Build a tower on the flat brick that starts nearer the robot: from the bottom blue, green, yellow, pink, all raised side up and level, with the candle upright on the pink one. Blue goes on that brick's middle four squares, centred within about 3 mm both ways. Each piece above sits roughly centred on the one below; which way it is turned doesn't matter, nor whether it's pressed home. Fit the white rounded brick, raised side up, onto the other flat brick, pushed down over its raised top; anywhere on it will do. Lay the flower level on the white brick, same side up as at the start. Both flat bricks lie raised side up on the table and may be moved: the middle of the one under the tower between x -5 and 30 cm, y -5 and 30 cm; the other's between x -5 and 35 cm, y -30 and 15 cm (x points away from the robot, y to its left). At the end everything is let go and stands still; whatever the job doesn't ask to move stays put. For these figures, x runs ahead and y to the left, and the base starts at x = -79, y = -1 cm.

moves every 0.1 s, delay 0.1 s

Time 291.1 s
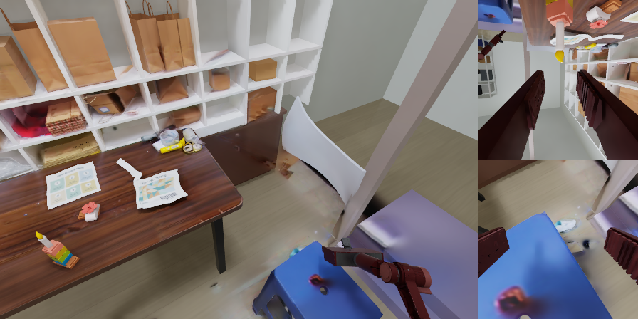C542 R600713356497579561600504499092e607651218 L356622306568525568429500571030e381648226 E500542

L495492494
hold
hold
hold
hold
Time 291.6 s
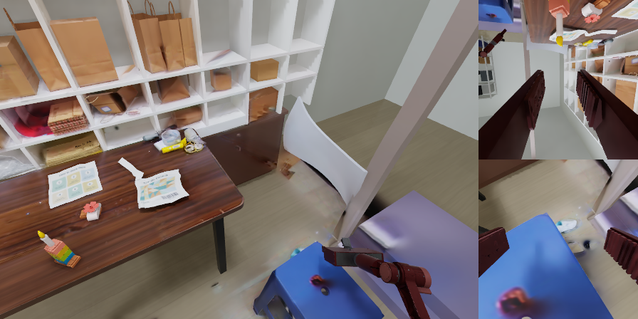C543 R597717355498579561600504498092e604655217 L352623306569525568430500571030e371650226 E500542

hold
hold
hold
hold
hold
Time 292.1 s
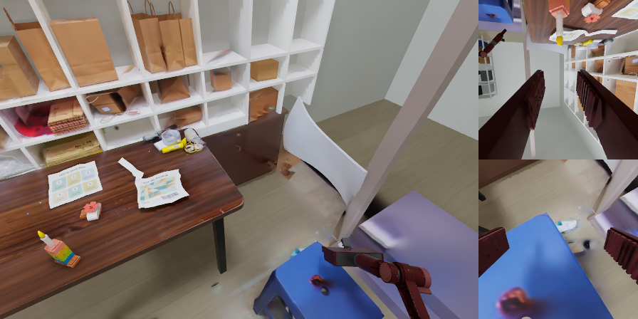C543 R597717355498579561600504498092e604655217 L352623306569525568430500571030e371650226 E500542

hold
hold
hold
hold
hold
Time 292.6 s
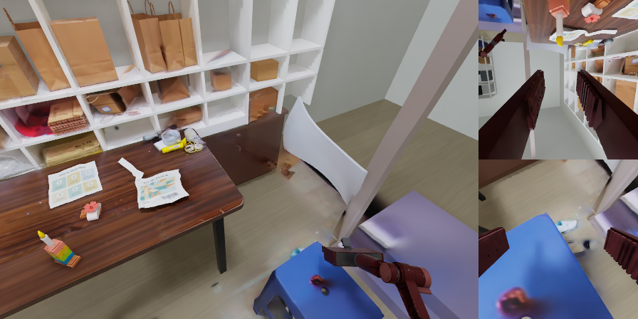C543 R597717355498579561600504498092e604655217 L352623306569525568430500571030e371650226 E500542

done
